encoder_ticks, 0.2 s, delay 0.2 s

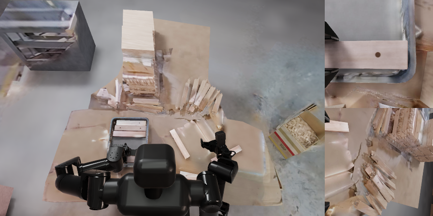R joints 26 -8 -25 -153 11 68 52, 361 -320 260, 79 25 -56, 30 -96 -1, 107. L joints -19 57 -70 -134 -38 70 -73, 256 214 70, 0 -1 -100, -100 4 0, 42. Camera -89 -27 1428, 48 0 -88, 2 -100 1
2341,1957,1762,307,2173,2826,2635,107,1838,2699,1249,525,1614,2848,1222,42

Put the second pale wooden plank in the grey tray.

2341,1957,1762,307,2173,2826,2635,107,1833,2693,1252,536,1618,2842,1223,26
